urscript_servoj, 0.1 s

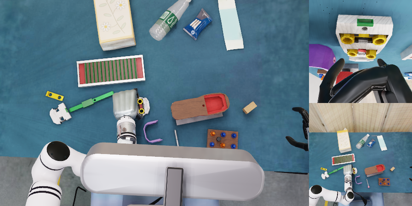R joints 23 -66 -25 -90 -72 106 9, 332 -408 208, 38 65 -66, 88 -3 48, 84, tips -30 85 131, -40 151 140, -43 79 92, -54 79 74, -68 84 61. L joints -66 -118 -21 -84 6 89 50, 402 64 41, 14 -65 -75, 97 22 -1, 58, tips 35 84 127, 53 136 138, 49 78 87, 63 78 74, 72 83 55. Camera 209 1 1117, 19 1 -98, 3 -100 0
servoj([0.3945, -1.1573, -0.4349, -1.5668, -1.2579, 1.8504, 0.1534]) # right
rq_move(46) # right
set_thumb([-0.030, 0.085, 0.131]) # right
set_index([-0.040, 0.151, 0.140]) # right
set_middle([-0.043, 0.079, 0.092]) # right
set_ring([-0.054, 0.079, 0.074]) # right
set_little([-0.068, 0.084, 0.061]) # right
servoj([-1.1486, -2.0594, -0.3674, -1.4655, 0.1052, 1.5546, 0.8691]) # left
rq_move(107) # left
set_thumb([0.035, 0.084, 0.127]) # left
set_index([0.053, 0.136, 0.138]) # left
set_middle([0.049, 0.078, 0.087]) # left
set_ring([0.063, 0.078, 0.074]) # left
set_little([0.072, 0.083, 0.055]) # left

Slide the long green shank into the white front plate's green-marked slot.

rq_move(37) # right
servoj([-1.1774, -2.0064, -0.3586, -1.5383, 0.0651, 1.5963, 0.8489]) # left
rq_move(88) # left
set_index([0.053, 0.135, 0.138]) # left
